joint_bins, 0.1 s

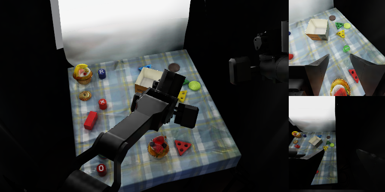R joints 0 71 75 -44 0 -1, 355 -254 283, 77 0 -64, 0 -100 1, 86. L joints -40 106 76 -22 -6 -8, 380 -43 100, 53 -31 -79, -49 -87 1, 54. Camera -97 132 814, 60 -13 -79, -21 -98 1

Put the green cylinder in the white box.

128 128 128 128 128 128 255 125 135 129 134 128 127 161
